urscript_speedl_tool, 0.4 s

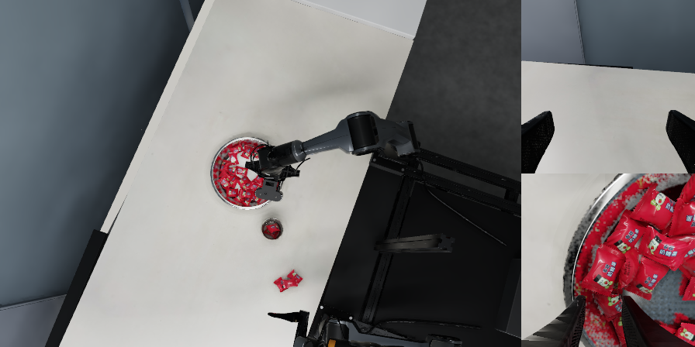R 47 1414 250, 8 100 2, -98 7 19, 32. L 25 1124 -192, -90 37 21, 23 0 97, 100. Camera 1463, 0 98 17, 100 0 0

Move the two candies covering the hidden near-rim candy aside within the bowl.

speedl(in_tool([-0.001, -0.001, 0.000, 0.01, -0.01, 0.00]), a=5) # right
rq_move(177) # right
speedl(in_tool([0.000, 0.000, 0.000, 0.00, 0.00, 0.00]), a=5) # left
rq_move(0) # left
